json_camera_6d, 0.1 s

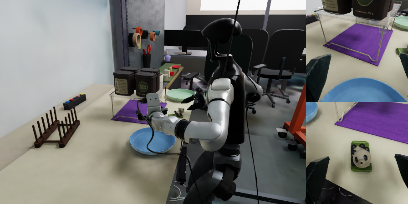R 176 19 1122, -93 38 -2, -17 -36 92, 85. L -17 33 884, -19 -20 96, 98 -9 18, 85. Camera 506, 0 -92 -38
{"right": {"position": [0.176, 0.019, 1.122], "rotation": [-0.337, -0.853, -0.398, -0.167, -0.362, 0.917], "gripper": 0.085}, "left": {"position": [-0.017, 0.033, 0.884], "rotation": [-0.055, -0.975, -0.213, 0.979, -0.095, 0.178], "gripper": 0.085}}

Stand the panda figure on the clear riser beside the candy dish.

{"right": {"position": [0.178, 0.020, 1.123], "rotation": [-0.343, -0.850, -0.400, -0.163, -0.365, 0.917], "gripper": 0.085}, "left": {"position": [-0.017, 0.033, 0.884], "rotation": [-0.056, -0.975, -0.213, 0.979, -0.095, 0.178], "gripper": 0.085}}
